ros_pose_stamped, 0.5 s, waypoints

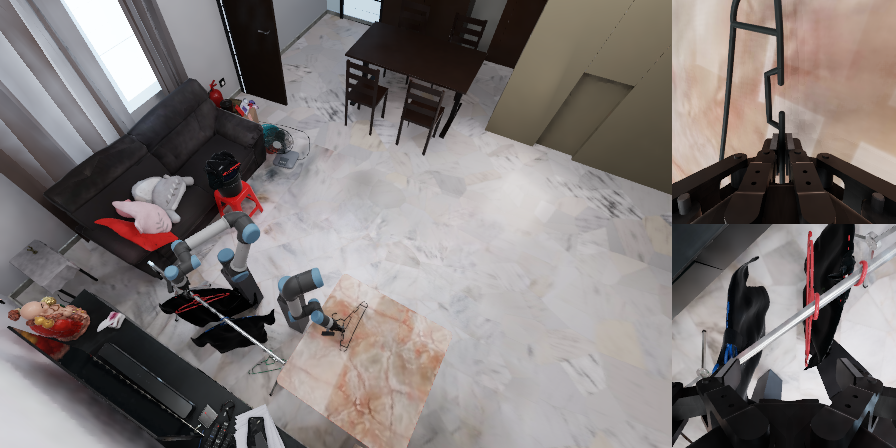R 333 -254 1064, 0 0 -100, -68 -73 -1, 85. L 61 703 760, -17 57 -80, 22 -77 -60, 5. Camera 608 923 3115, -47 -23 -85, -44 90 0
right_pose: {position: {x: 0.3331, y: -0.2541, z: 1.0637}, orientation: {x: -0.931, y: 0.366, z: -0.001, w: 0.003}}
right_gripper: {position: 0.0849}
left_pose: {position: {x: 0.0609, y: 0.7033, z: 0.7598}, orientation: {x: -0.940, y: -0.132, z: 0.045, w: 0.312}}
left_gripper: {position: 0.0055}

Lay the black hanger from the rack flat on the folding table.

right_pose: {position: {x: 0.3331, y: -0.2541, z: 1.0636}, orientation: {x: -0.931, y: 0.366, z: -0.001, w: 0.003}}
left_pose: {position: {x: 0.0607, y: 0.7033, z: 0.7528}, orientation: {x: -0.940, y: -0.133, z: 0.046, w: 0.310}}
left_gripper: {position: 0.0000}
